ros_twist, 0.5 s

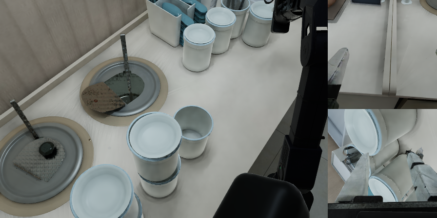R 248 -764 173, 32 -58 -75, -36 65 -66, 44. L 130 330 166, 98 -1 -20, -1 -100 0, 101. Camera 137 22 716, 31 -45 -83, -82 -57 0

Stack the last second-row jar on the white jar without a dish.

right_twist: {linear: {x: 0.004, y: -0.006, z: -0.016}, angular: {x: 0.01, y: 0.00, z: 0.00}}
right_gripper: {position: 0.045}
left_twist: {linear: {x: 0.000, y: 0.000, z: 0.000}, angular: {x: 0.00, y: 0.00, z: 0.00}}
left_gripper: {position: 0.101}
